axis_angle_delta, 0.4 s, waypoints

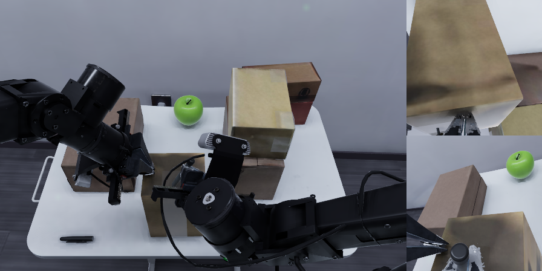R 199 6 227, 84 39 -37, 19 -86 -48, 8. L 228 78 191, 15 -51 -85, 99 1 17, 0. Camera -120 -4 698, 65 -3 -76, -2 -100 2

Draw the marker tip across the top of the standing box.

right position: -0.2 -0.2 0.8; rotation: -0.99 0.11 0.09 1.1; gripper: 0.0
left position: -0.4 0.7 -1.1; rotation: 0.84 0.52 0.14 2.9
